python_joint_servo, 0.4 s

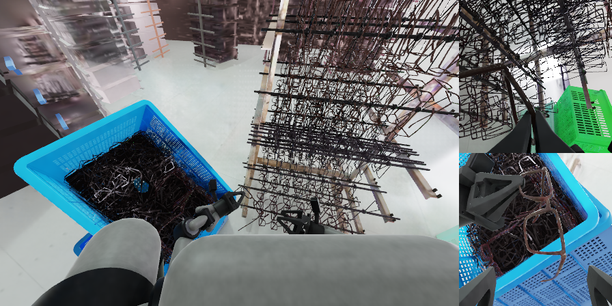R joints 54 41 19 -129 42 15 -55, 312 -140 648, 52 84 -17, 62 -51 -60, 64. L joints 42 12 -1 -127 50 46 -26, 395 5 663, 62 -77 -14, -19 -33 93, 3. Torso joints 520. Base. Camera 66 60 1238, 70 0 -72, 0 -100 0
right.servo_j([0.949, 0.723, 0.331, -2.245, 0.735, 0.263, -0.968])
right.gripper.move(0.064)
left.servo_j([0.730, 0.218, -0.012, -2.208, 0.867, 0.806, -0.460])
left.gripper.move(0.003)
torso.move(0.520)
base.move(0.000, 0.000, 0.000)

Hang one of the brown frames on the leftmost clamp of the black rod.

right.servo_j([0.949, 0.737, 0.329, -2.242, 0.741, 0.258, -0.963])
left.servo_j([0.695, 0.256, -0.052, -2.163, 0.886, 0.778, -0.510])
left.gripper.move(0.000)
